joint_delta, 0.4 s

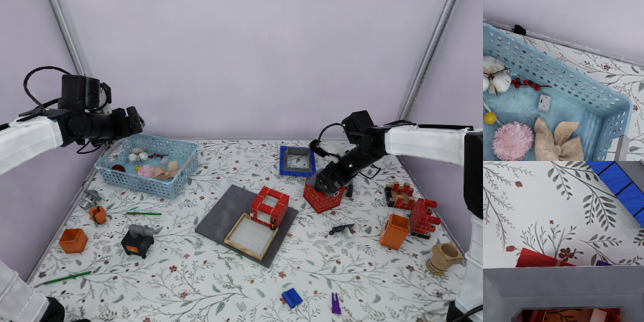R joints 17 111 81 -34 -14 -25, 426 -225 99, 34 35 -87, 72 -70 0, 94. L joints -7 89 75 -21 1 -21, 459 343 259, 82 -11 -57, 8 -95 30, 94. Camera -184 17 678, 77 1 -64, 1 -100 -1

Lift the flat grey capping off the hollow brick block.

R500501500502501500478
